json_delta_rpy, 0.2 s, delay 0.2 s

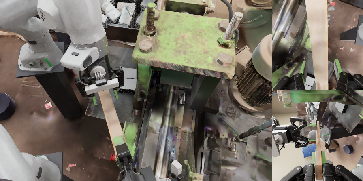R 329 -314 385, -17 92 -35, 6 -35 -94, 13. L 299 -151 339, 6 -34 -94, -98 -18 0, 62. Camera 347 -490 974, 7 48 -87, 99 -14 0

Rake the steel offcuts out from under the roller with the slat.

{"right": {"grip": 0.00}, "left": {"position": {"x": -1.4, "y": 7.6, "z": 23.1}, "rotation": {"roll": 0.1, "pitch": 0.1, "yaw": -0.1}, "grip": 0.78}}
